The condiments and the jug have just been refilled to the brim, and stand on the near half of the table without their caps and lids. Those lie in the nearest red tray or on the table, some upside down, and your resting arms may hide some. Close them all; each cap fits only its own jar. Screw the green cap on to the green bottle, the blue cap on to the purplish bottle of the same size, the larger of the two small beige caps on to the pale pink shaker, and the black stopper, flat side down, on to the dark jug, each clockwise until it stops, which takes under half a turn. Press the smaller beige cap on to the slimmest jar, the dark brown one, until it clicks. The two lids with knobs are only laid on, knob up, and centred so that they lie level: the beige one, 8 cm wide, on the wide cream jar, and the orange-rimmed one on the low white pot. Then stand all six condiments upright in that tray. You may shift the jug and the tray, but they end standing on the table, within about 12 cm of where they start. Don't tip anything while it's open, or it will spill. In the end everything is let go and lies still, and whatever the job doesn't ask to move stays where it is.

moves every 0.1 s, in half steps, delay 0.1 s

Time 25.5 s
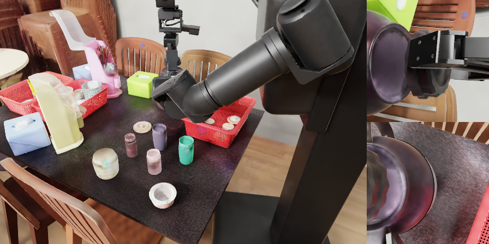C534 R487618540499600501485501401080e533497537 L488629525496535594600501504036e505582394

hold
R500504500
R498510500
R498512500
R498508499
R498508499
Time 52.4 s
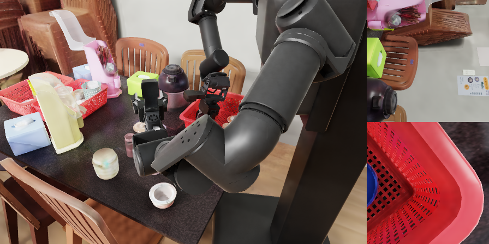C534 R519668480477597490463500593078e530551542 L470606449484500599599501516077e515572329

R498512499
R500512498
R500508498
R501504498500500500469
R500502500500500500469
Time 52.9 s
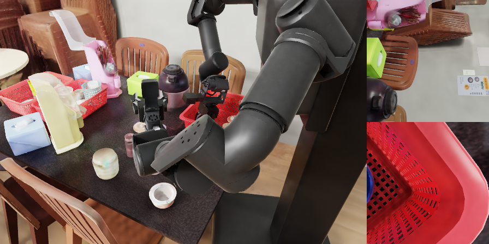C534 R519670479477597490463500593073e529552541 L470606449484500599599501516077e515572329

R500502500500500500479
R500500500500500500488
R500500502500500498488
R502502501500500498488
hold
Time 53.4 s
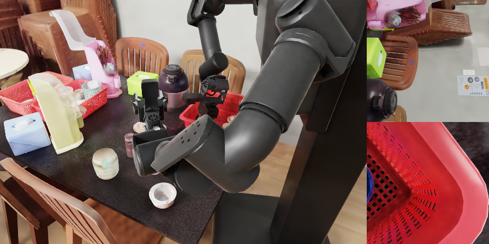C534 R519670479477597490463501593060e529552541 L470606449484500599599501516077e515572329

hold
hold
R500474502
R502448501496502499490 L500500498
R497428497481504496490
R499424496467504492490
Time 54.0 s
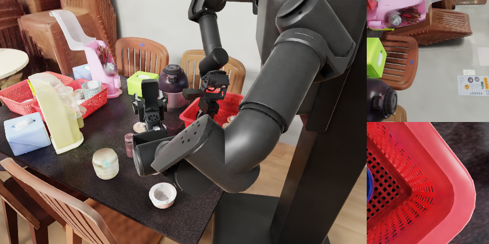C534 R520663479479597484464507593060e533547545 L470606448484500599599501516077e515572329

R492452502479502497490
R488454501481504496490
R492438492469502491490
R472432495463506493490
R459438493463506493490
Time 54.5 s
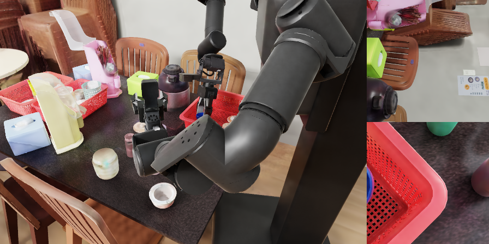C534 R519650477486591462467532589060e543536553 L470606448484500599599501516077e515572329

R446446490466506494490
R437452488466506494490
R433454486466504494490
R435456485468504494490
R459472492481502496490
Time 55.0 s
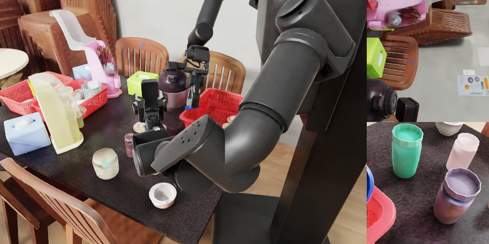C534 R505636473491572431476565572060e546531555 L470606448484500599599501516077e515572329

R461474491481502496490
R451462483469502491490
R461476491481502496490
R463478491481502496490
R455462482469502491490
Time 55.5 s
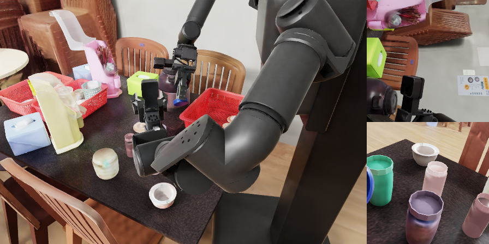C534 R496630471492559420481578559060e541531552 L470606448484500599599501516077e515572329

R460474489481502496490
R462476489481502496490
R455464482469502491490
R462476489481502496490
R465478490480502495490
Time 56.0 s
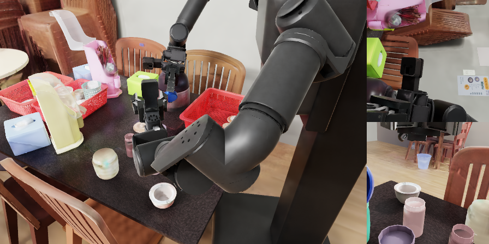C534 R485621467493539408487591539060e533533547 L470606448484500599599501516077e515572329

R453462483469502491490
R462476487481502496490
R469482489483502496490
R468474487478502493490
R464474486478502495490
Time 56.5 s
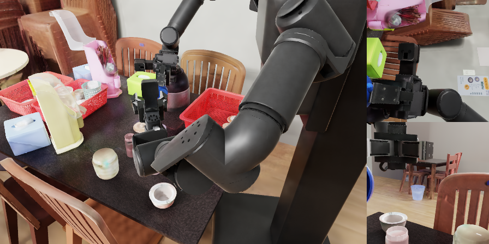C534 R475614464493518402494598518060e527537542 L470606448484500599599501516077e515572329

R480486493487500497490
R484490494491500498490
R482484492489502497490
R482484492489502497490
R486488493491500498490
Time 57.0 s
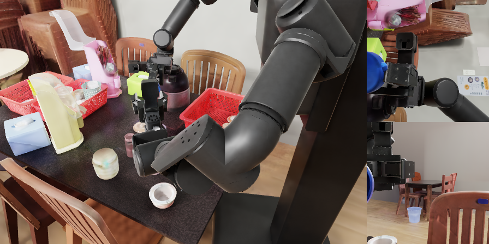C534 R470610463491507401497600507060e523540538 L470606448484500599599501516077e515572329

R490490492491500498490
R490490494493500498490
R490492494494500499490
R490490494494500499490
R492492494493500498490
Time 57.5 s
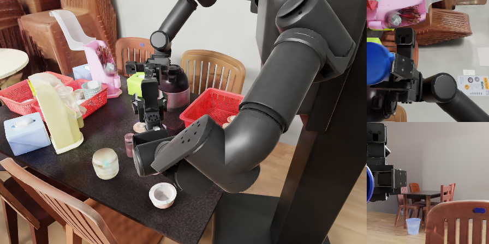C534 R468608462491501400499600502060e521541536 L470606448484500599599501516077e515572329

R495494495
R497496497
R499496496
R499496496
R499496496
R500496498
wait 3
L496502526
L493502549
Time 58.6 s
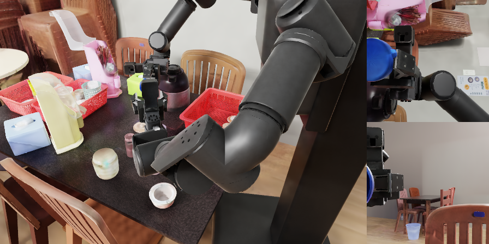C534 R467608461491500400500600500060e520542535 L470607450484500599599500516077e514573330

L495498540
L494498532
L490502533
L495496530
L493498522
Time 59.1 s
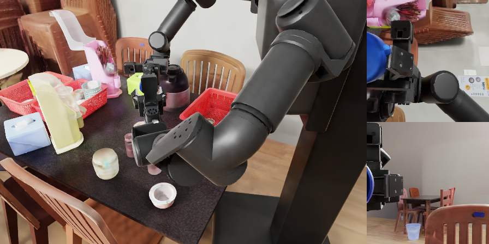C534 R467607461491500400500600500060e520542535 L469607458485500599599500515077e512575336

L495498522
L495498522
L495498514
L496498509
L497498511
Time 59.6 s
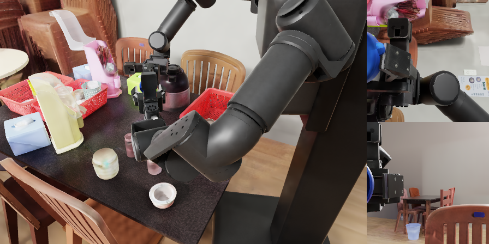C534 R467607461491500400500600500060e520542535 L468607463484500599599500516077e510577339

L496498515
L496498515
L495496514
L496496507500500500470
L497498505500500500470
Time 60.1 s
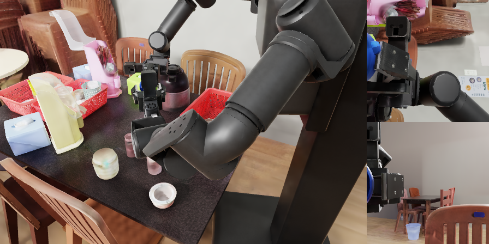C534 R467607461491500400500600500060e520542535 L467607465484500599599500516069e509577341

L499500502498500500479
L501498504500500500488
L500498502500500500488
L500498502500500500488
hold
R500500500500500500519
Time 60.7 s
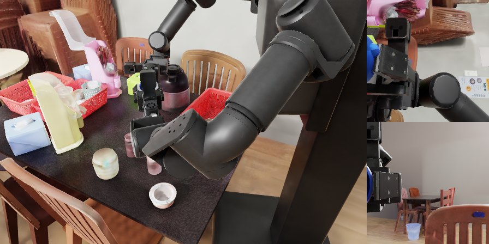C534 R467607461491500400500600500060e520542535 L467607465484500599599500516060e509577341

R500500500500500500519
R498502525500500500515
R494502551
R513520552515500501500 L505504478
R535532541527498502500 L508506457
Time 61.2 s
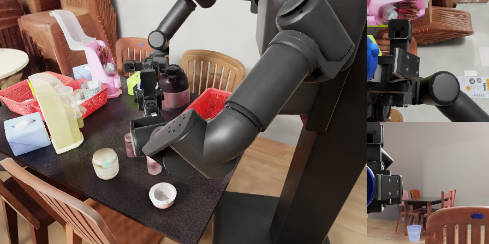C534 R467609468492503400499600503077e522541537 L467606465484500599599500516060e509576340

R552534520529496501500 L509516461490496494490
R559534504532496503500 L509520477482490486490
R547524499523496501500 L508508490487492489490
R547522499523496501500 L507506494487492489490
R555536499532494503500 L505516495481486482490
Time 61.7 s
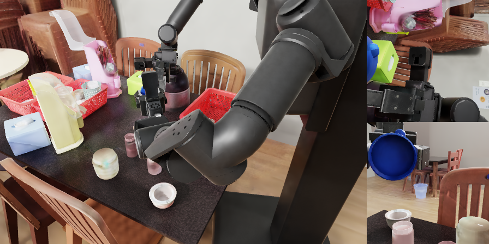C534 R479617470495529404497596529077e529534544 L468611459477513597597493524060e511572333

R548526501523496501500 L505508497485490487490
R547522499523496501500 L508508498485492487490
R558534500532496503500 L503518497480488484490
R547524499523496501500 L506512499485490487490
R547524499521496501500 L506510499485490487490
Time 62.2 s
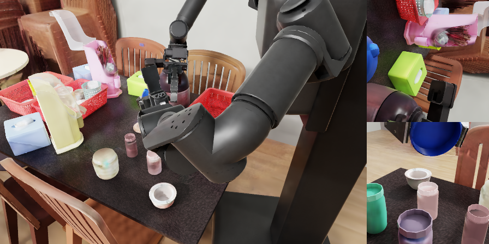C534 R492625470498550413495587550077e535530549 L469614458471530591593485535060e510568331

R555534499530496503500 L505518497482486484490
R551526498522498499500 L504508501487490489490
R549524496523496501500 L505508503485492487490
R553534499532496503500 L502514500479488482490
R550524496522496499500 L501506504487490489490
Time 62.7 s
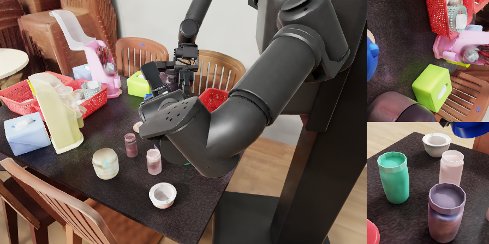C534 R505634470500572430491569572077e539528551 L471620457467552579584479549060e507566333

R550524496520496499500 L503506503487490489490
R555534499529496501500 L504518499479488482490
R550526496523496501500 L501506504485492489490
R552526495523496501500 L499508502485490489490
R561536497531496501500 L501518498482486484490
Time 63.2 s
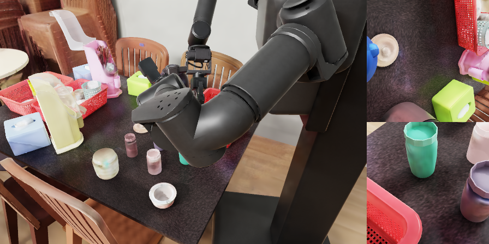C534 R516640470499586448488551585077e538529551 L472624457467567567576477561060e502565339

R556528495522494497500 L500510502487490489490
R556528493522494497500 L498510500485488487490
R559536498531496501500 L501518498479486482490
R558526492522494499500e478536485 L499510502485490489490
R556530493522494499500 L498512500485488487490
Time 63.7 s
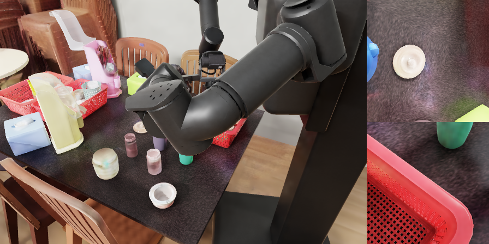C534 R530648469502596471484529594077e531535546 L473628456470580552566478572060e498565346

R554540495531496501500 L502518500479484482490
R550530492520496497500 L499510502487490489490
R533536492518494498500 L499510502487492489490
R515546501525496502500 L499516496482488486490
R517546496523496501500 L500512502485490489490
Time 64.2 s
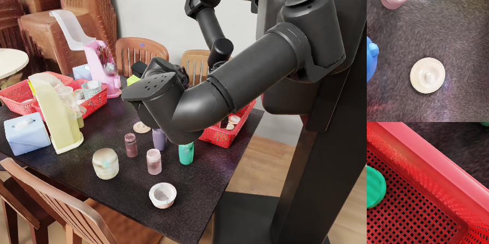C534 R537657469500600494481506598077e524546538 L474632456477591535555482582060e495565355

R514528497512498499500 L498508500492494494490
R507512496 L502514500487490489490
L505522495477484481490
L504522499477484481490e486490553
L500518498480486484490e486488545
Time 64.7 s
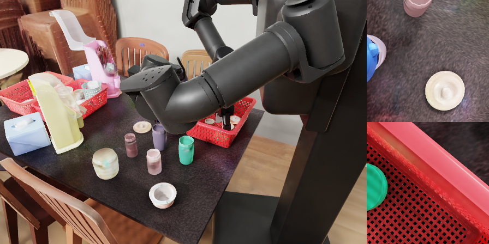C534 R539660468501600499480501598077e520551532 L476636455486597520545488588060e493565362

L498514499483488488490
L498508500492494494490
L498508499492494494490
L501512496489492490490
L502514500487490489490e491482531
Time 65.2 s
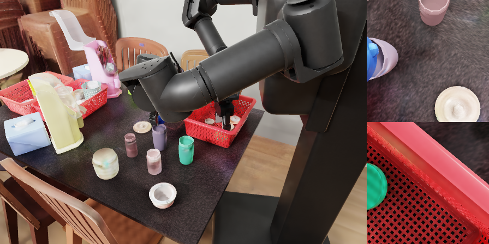C534 R539661469501600499480501598077e520551532 L476639455494600508537495593060e491564370

L501514498487490489490e490478533
L493506498491494496490
L495504497
hold
hold
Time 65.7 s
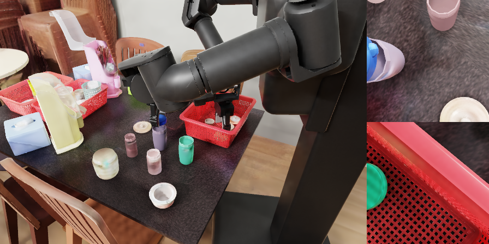C534 R539661469501600499480501598077e520552532 L476641454500600501532499595060e490562376

hold
R500520502 L498516500
R500538502 L498528500
R502534501 L502526500
R504530501 L504518499
R502528501 L502514501
R502524501 L502512501e497492503
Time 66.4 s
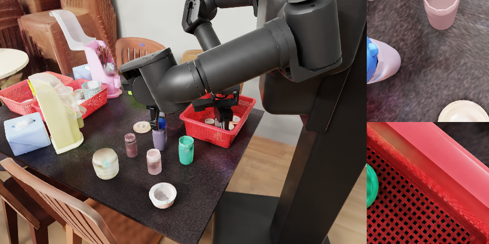C534 R539668469501600499480501598077e520556530 L476645455500600500532500595060e491563377

R502518501 L502510500e497490503
R502516500 L498506499
R502510500500498500470 L498508500
R500504500500498500470 L500510500
R500500502500500500479 L500514500
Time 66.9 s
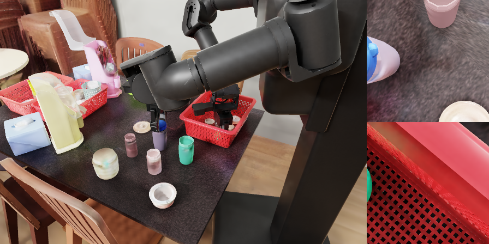C534 R539672469501600500480501598064e520558529 L476647455500600500532500595060e490562378

R502500501500500498489 L502516500
R502500501500500498489 L502510500
R498500500500500500489 L502504500
L502502500502500500516
L502502500502500500516
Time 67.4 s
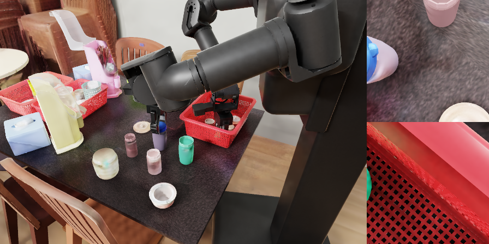C534 R539672469501600500480501598059e520558529 L476649455500600501532499595062e491563378

L502500500500500500512
hold
hold
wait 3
L503476497
L507450494
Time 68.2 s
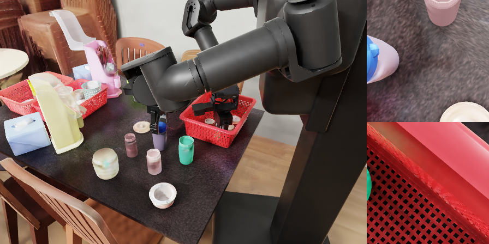C534 R539672469501600500480501598059e520558529 L477649454500600500532500595074e491563377

R502474501500498500490 L519456483510504516500
R502448501500494500490 L532474472518508531500
R502436500500480500490 L558492459518512531500e513502410
R500438500500466500490 L568500457517512529500e519506419
R498438499500460500490 L565500453518512531500
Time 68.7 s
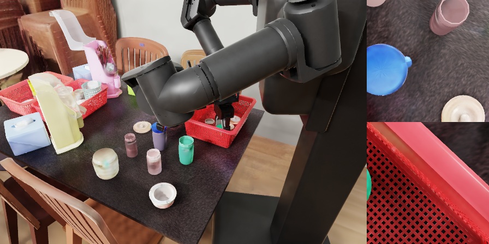C534 R539662469502600500471501596059e519551530 L483641448479597512537496593074e492562361

R498436499500460500490 L567502453517510529500
R495440497499462502490 L571506452517510527500
R491446496500462502490 L569506452517510529500
R485454491500460500490 L567508453515510529500
R477458483498460500490 L567512453515510527500
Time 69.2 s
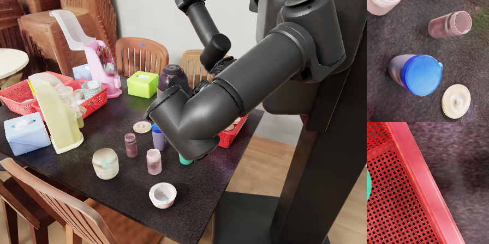C534 R538646468502600500437501577059e512533525 L498639437450580533548494587074e503569342

R469468481500460502490 L559520457515508527500
R464474478500460502490 L554528460515508527500
R454484472500462502490 L545540466515510527500
R449492469500462502490 L539546468513510530500
R446496466499460502490e486492460 L531554474513508530505
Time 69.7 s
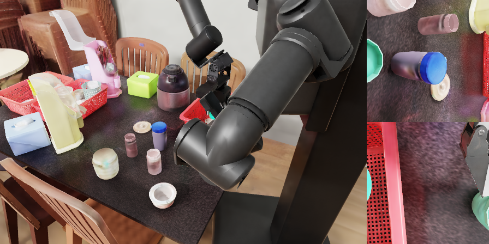C534 R530641463502600501416502554059e507523514 L508642430434557549556495583074e515577334

R444498464499460502490e489502470 L526560481513508530505
R445500460500464502490 L518566487514510532500
R447500461500462502490 L512572491516510531500
R446498464500462502490e491510471 L507546494509504518500
R446498466500462502490e493520481 L505522497
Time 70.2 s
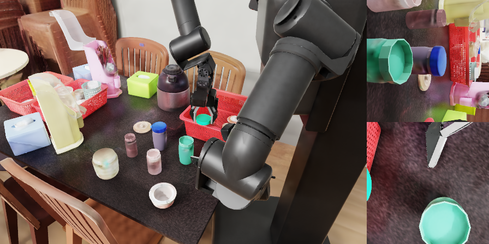C534 R515640453500600502401500517059e504521503 L512657426426529560563500578079e526589338

R473500472498480499490
R478500479500482500490 Le510500491
R472502480500476500490e496520493 Le512500489
R468500477500476500490e498526499
R486502485500488498490
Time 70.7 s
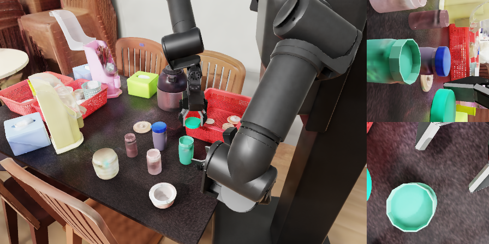C534 R506640447500600502400500495059e503524500 L512657427425529560563500578079e528591339

R490502486498490500490
R489502488500488500490
R487500489500488500490e499522504
R485500491500490500490e501528512
R495502489500494498490
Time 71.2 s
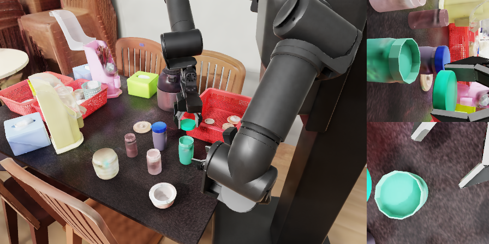C534 R502640445500600501401500486059e502527500 L512657427425529560563500578079e528591339

R494502491500492500490
R492502492500490500490
R490502494500492500490e502520508
R495502497e501528514
R505502495
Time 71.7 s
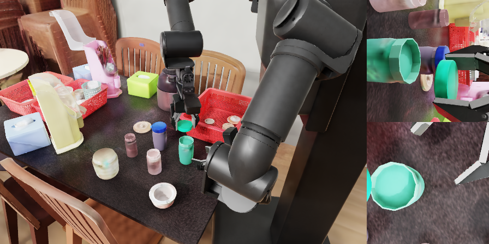C534 R500640443500600502402500480059e502529500 L512657427425529560563500578079e529591338

R503502497 Le506498492
Le506498492
hold
hold
hold
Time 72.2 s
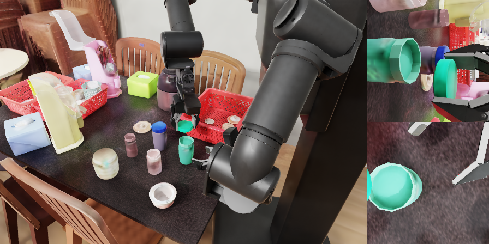C534 R500640443500600501402500480059e503531501 L512657427425529560563500578079e529591339

hold
L482506513
L467512526
L461512532
L463510527
L468510522
L481504513
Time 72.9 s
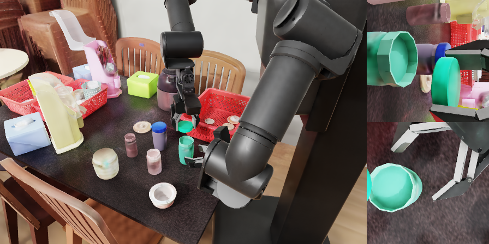C534 R500640443500600501402500480059e503531501 L505660432426529560563500578079e528593342

L484502510
L484506510
L482504513
L486502510
L486502510
